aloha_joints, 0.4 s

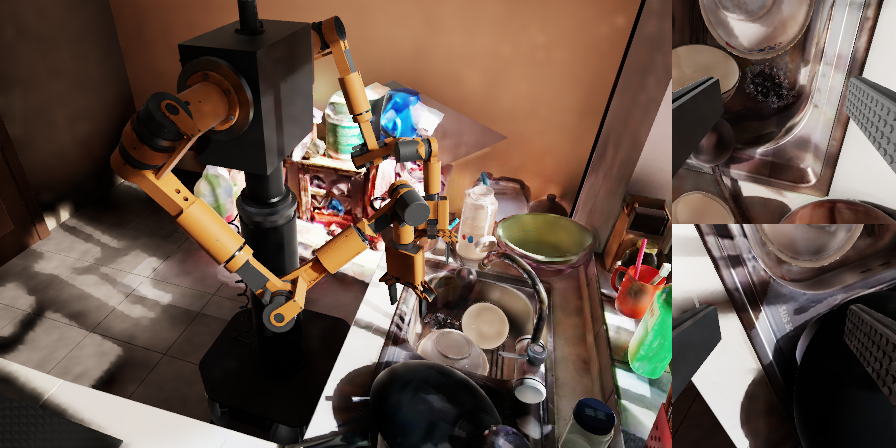R joints 136 -90 -118 -85 22 118 -37, 427 -136 303, 12 4 -99, 94 -34 10, 71. L joints -113 -96 148 -98 -14 104 18, 448 85 283, 14 -13 -98, -98 -17 -12, 71. Torso joints 10. Base. Camera 538 -961 1105, -28 78 -56, 94 34 0
[-1.971, -1.674, 2.576, -1.702, -0.239, 1.808, 0.319, 0.98, 2.382, -1.568, -2.057, -1.481, 0.389, 2.057, -0.644, 0.98, 0.010, 0.000, 0.000, 0.000]

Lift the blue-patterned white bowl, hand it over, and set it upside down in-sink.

done
